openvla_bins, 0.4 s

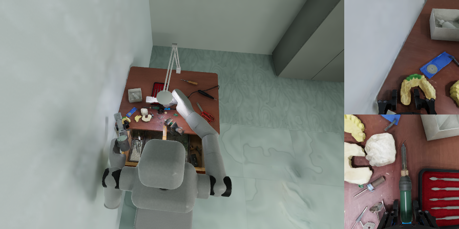R -98 -49 1394, -44 19 88, 8 -97 24, 28. L -355 63 1334, -26 -44 86, 95 -26 16, 32. Camera 1239, 2 -46 -89

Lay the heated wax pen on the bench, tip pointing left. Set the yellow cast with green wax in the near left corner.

128 126 120 128 128 128 102 129 127 120 128 128 129 125
